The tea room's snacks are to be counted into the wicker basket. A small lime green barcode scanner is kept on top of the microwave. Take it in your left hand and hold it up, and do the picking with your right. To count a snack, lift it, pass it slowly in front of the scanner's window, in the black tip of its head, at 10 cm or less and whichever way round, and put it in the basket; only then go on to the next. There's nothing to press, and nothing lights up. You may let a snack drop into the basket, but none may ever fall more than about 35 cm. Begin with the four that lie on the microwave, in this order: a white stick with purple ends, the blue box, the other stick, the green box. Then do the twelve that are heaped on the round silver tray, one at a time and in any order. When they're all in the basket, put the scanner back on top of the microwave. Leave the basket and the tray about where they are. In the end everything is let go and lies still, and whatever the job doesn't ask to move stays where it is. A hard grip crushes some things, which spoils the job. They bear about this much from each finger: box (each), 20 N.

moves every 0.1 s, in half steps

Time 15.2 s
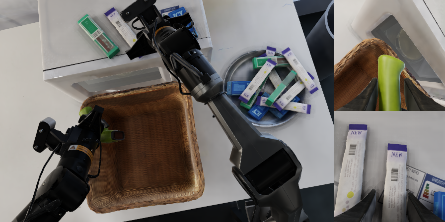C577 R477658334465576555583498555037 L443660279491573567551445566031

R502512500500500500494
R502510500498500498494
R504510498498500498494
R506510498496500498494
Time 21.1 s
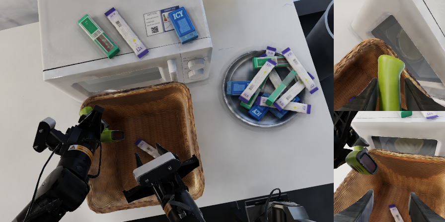C577 R477655259448551569585523547044 L443660279491573567551445566031

R512510507504504492500
R520500535501504490528
R529492560499502486528
R528484570495500486515
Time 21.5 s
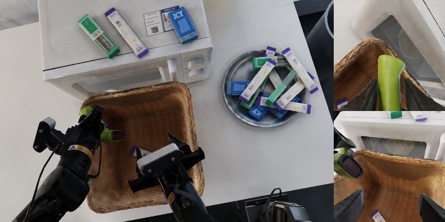C577 R481655264453553571588518545070 L443660279491573567551445566031

R522476569493498490500
R520472569492496492500
R518472567492496494500
R518472569492496492500
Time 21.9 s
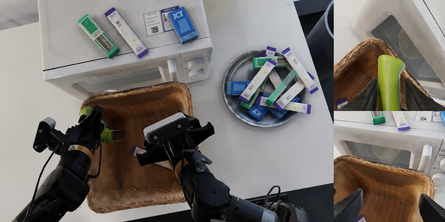C577 R487651278458559569589513543071 L443660279491573567551445566031

R516472571494496492500
R514478569494496492500
R514480573492496492500
R514480577493496490500
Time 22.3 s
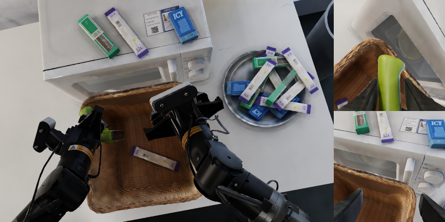C577 R491647290462564567590509543071 L443660279491573567551445566031

R514480573492496492500
R518482573493498490500
R520482575493498490500
R520484573493498490500
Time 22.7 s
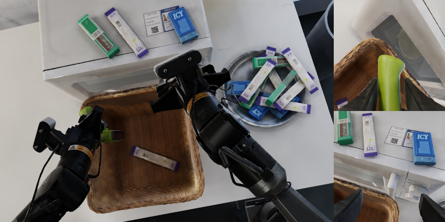C577 R495643302466568565590505543071 L443660279491573567551445566031

R520484573493498490500
R518486567492498492500
R517486561492498492500
R513490551492498494500
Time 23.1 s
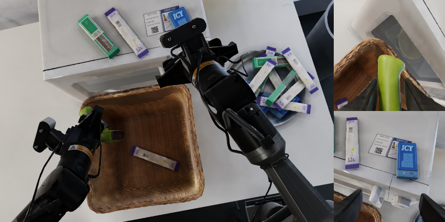C577 R499641313470572562591500543071 L443660279491573567551445566031

R506494532494498498500
R502496528496498498500
R503496526
R502494528498500498500
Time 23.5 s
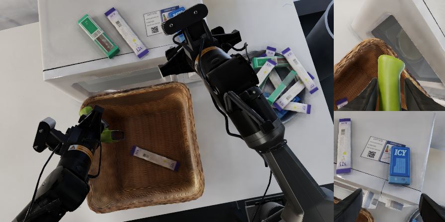C577 R501640317472574561590498543071 L443660279491573567551445566031

R503496526
R501496522
R501496522496498500500
R501496522
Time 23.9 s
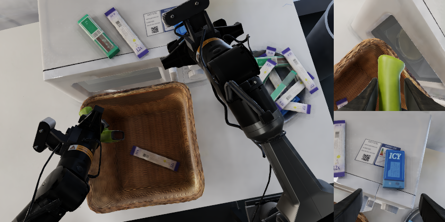C577 R502639321474575561590497543071 L443660279491573567551445566031

R501498520
R499500514
R497500510
R496500508
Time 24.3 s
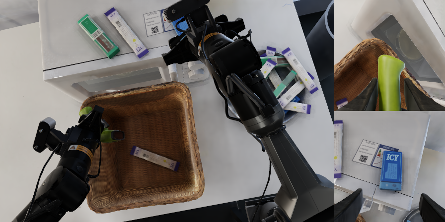C577 R503639322474576560590497543071 L443660279491573567551445566031

R494500506
R494500506
R494500506
R496500506
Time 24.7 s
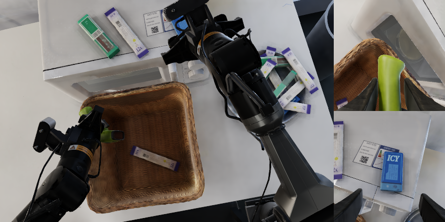C577 R502639322473576560590498543071 L443660279491573567551445566031

R498500504
hold
hold
hold
R491516524500502500495
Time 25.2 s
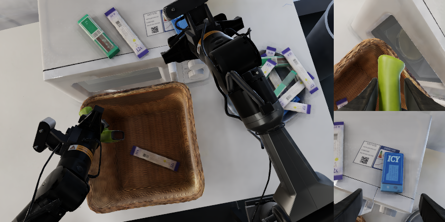C577 R502639323473576559590498543071 L443660279491573567551445566031

R483536545500502498495
R481542553502502500494
R479550557502502500494
R479550561504502500495
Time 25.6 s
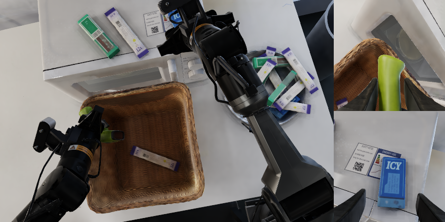C577 R498647330474577558590498543063 L443660279491573567551445566031

R481542553
R486538539
R492534528
R495528520
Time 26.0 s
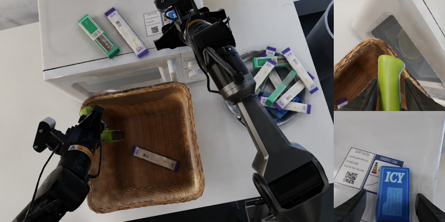C577 R496654336473577559590498543061 L443660279491573567551445566031

R497530514
R499522510502500500495
R502514506502500500495
R504506504502502500494
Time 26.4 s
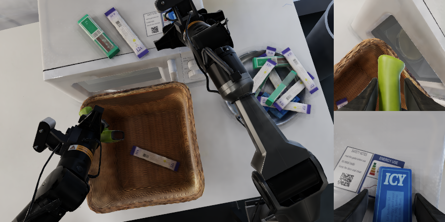C577 R495657338473576559590498543056 L443660279491573567551445566031

R502504502502502500494
R502502502500502500494
R502502502500500500494
R502502500500500500494
